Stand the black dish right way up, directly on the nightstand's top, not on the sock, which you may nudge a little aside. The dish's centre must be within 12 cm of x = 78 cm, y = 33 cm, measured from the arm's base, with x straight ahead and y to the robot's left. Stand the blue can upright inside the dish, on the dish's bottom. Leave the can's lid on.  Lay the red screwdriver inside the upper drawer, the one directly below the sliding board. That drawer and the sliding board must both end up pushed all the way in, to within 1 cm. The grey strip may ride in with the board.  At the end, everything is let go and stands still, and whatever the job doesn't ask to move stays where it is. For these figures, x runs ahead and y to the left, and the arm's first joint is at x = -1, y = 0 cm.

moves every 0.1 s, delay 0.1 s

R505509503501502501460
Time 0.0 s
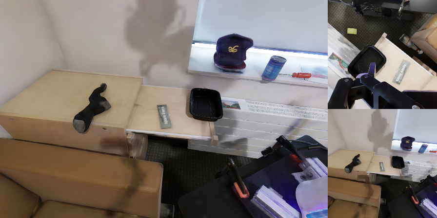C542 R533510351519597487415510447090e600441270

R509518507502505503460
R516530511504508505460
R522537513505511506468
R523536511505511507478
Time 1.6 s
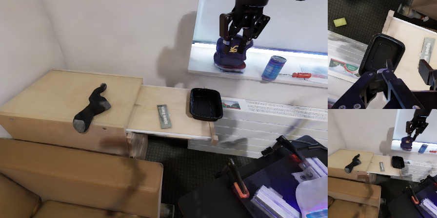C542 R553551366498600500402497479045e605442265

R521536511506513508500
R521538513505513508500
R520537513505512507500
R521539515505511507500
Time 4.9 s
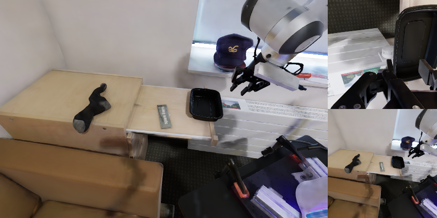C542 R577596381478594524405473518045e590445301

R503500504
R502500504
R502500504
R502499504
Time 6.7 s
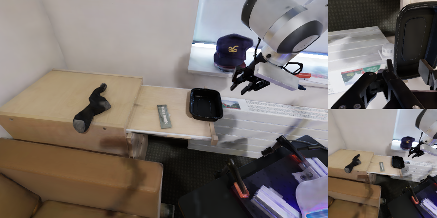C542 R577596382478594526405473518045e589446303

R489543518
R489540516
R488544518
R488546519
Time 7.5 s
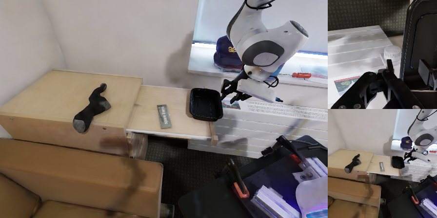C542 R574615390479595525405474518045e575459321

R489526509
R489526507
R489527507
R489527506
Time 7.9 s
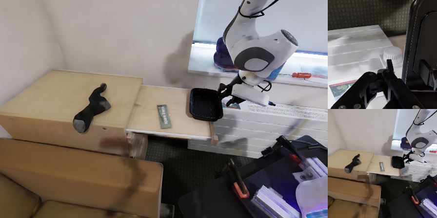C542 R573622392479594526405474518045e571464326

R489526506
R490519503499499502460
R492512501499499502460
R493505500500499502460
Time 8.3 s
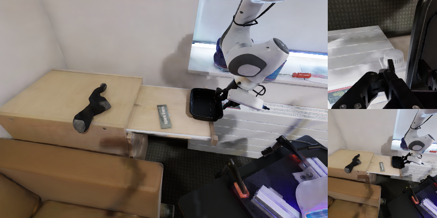C542 R572628394479594525405474518037e569469330

R493501499500500502468
R493500499500500502478
R494500498499500502487
R494500497499500502490
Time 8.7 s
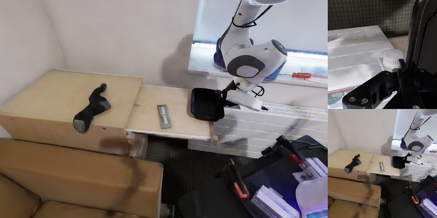C542 R571629395479594525405474517010e568471331

R494500497499500502491
R495500497499500502491
R495500497
R495500497
R495500497
R495500497
R495492496
R496483496
R497467496
R498452495
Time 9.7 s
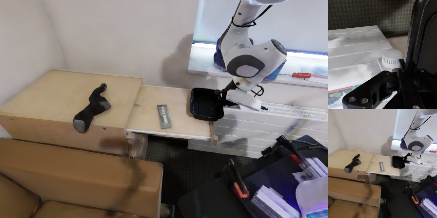C542 R570628395478594525405473517010e569469330

R499442494
R500438493
R501445491
R502455490
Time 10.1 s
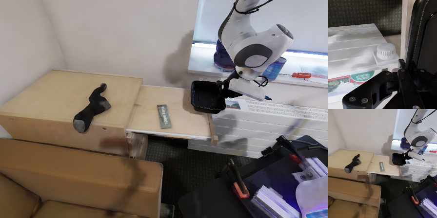C542 R570616396477594525405473516010e573462324

R503470489
R504481490
R504489491
R504493493
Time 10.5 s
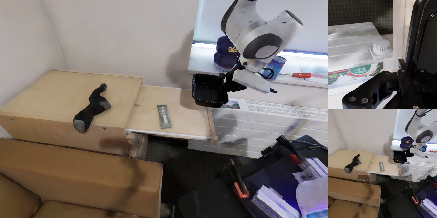C542 R569609395476594525405472516010e577456318

R504494494
R504493495
R503493496
R503493496
R503493496
R503493496
R503493496
R503493496
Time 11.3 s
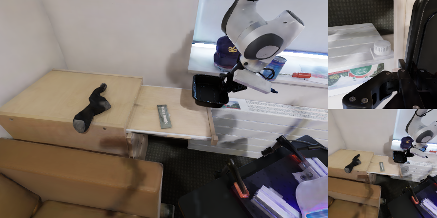C542 R569609395476594525405472516010e577456318

R502493496
R501494497
R501496498
R501498499
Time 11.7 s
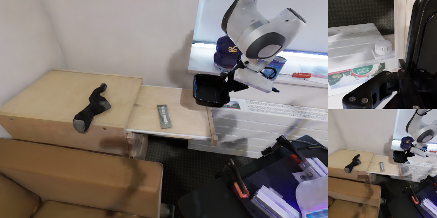C542 R570607394477594525405472517010e578455317

hold
hold
R500502500
R500503500
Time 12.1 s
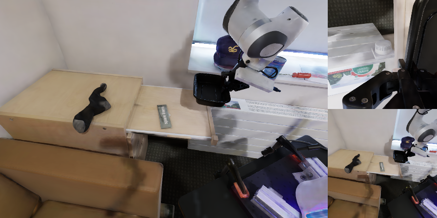C542 R570606394477594525406472518010e579454316

R500502501
R500502501
R500502501
R500502501
R500502501
R488502504
R477502507
R464502512500499499491
R455502516
R453504517
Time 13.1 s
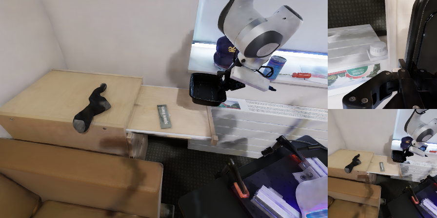C542 R564605394476594524406471517010e578454316

R452507518500499498491
R453511518
R455513519500499498491
R454513520
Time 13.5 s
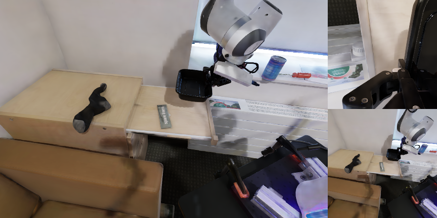C542 R550603398475594524406471515010e573456315

R454514520
R454513520500499498491
R453514520
R453514520
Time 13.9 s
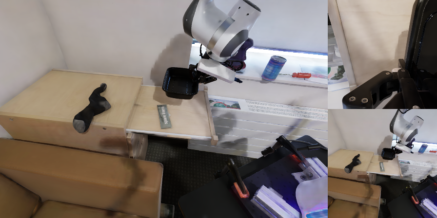C542 R536603401474594524405471514010e568459316

R454514521
R454514521500499497491
R454514521
R454515520
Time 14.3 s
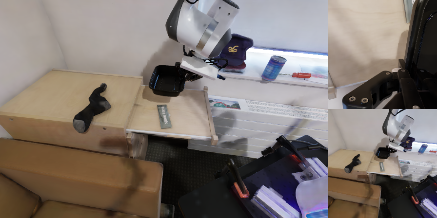C542 R522603405475594525405471514010e561463316

R453515520499498498491
R452515520
R452515520
R452515520
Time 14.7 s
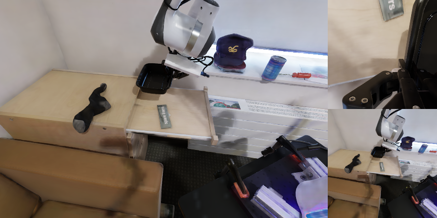C542 R508603409475594525405471513010e555467315

R451515520499498498491
R451515519499497498491
R451515519499497498491
R451515519499497497491
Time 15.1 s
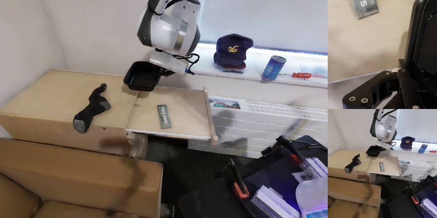C542 R494603413474593525405470512010e548473315

R451515519499498497491
R451520519499498497491
R453525517499497497491
R464526514499497497491
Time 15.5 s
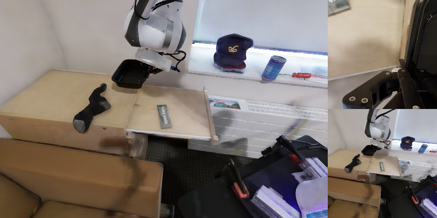C542 R480603417473593524405470511010e543480316

R475533511499497497491
R484536508499498496491
R489537505499498496491
R491531504499498497491
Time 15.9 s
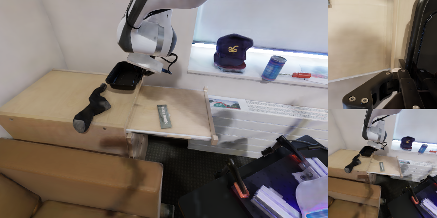C542 R474608420473593524405470511009e539488318

R493528503499498497491
R494525503499498498491
R494524502499498498491
R495522502
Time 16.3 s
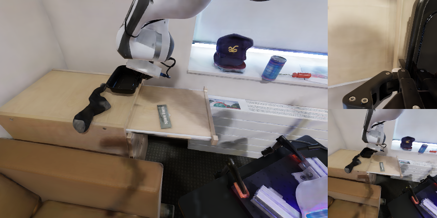C542 R473613420475594524405471511009e538492319

R494522502
R494523501
R494524501
R494522500
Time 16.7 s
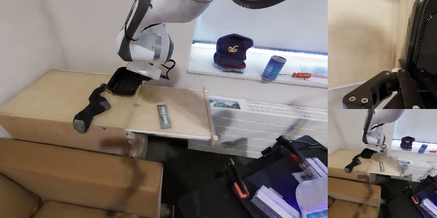C542 R473615420475594524405472511009e537494319

R494519500
R494516500
R493515501
R494514500
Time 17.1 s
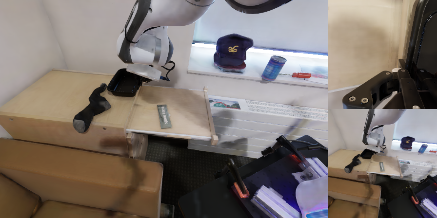C542 R473617420476594524404472511009e537495320

R494514500
R494515500
R494515500
R494515500
R494515500
R494515499
R495513499
R496510500
R497505500
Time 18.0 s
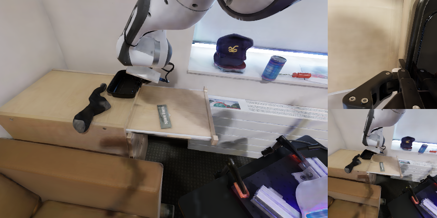C542 R472619420476594524404473510009e537497320

R498504500
R498504499
R498504499
R498504498
R499504498
R499504498
R499504498
R499504498
R499504498
R499504498
R499504498
R499504498
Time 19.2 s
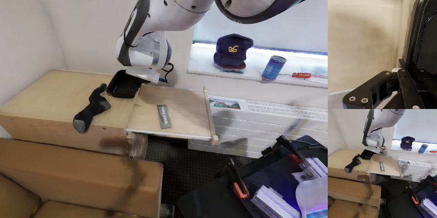C542 R472619421476594524404473510009e536498320

R500503498
R501503498
R501502498
R501502498
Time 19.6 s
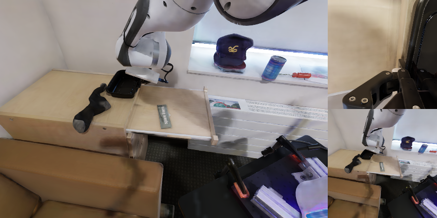C542 R471620421475594524404472510009e536498320

R501502498499499500531
R501502498499499500531
R502502498499499500529
R501500500500499500520
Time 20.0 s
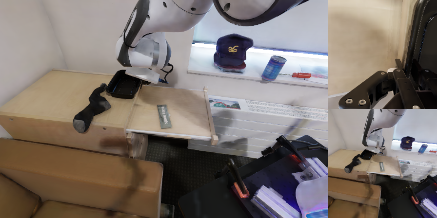C542 R472621420476594523404473510025e536498320

R500498500500499500511
R499497500
R499496501
R499496501
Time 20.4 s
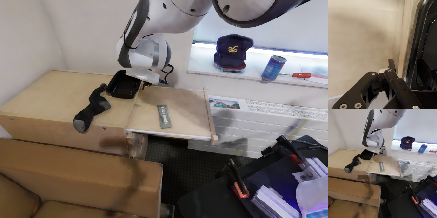C542 R472621420476594523404473510040e536498320

R499496500
R500497500
R500497500
R500497500
R500496500
R503485498
R506474495
R519461488498498501500
R532451481496498501500
R546461475492497501478
R555474470489496501478
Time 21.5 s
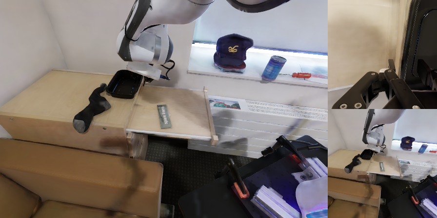C542 R474614420475594522405472510039e538493320

R558487468488495501481
R557495467488495502491
R554498466488495503500
R551498467488495503500
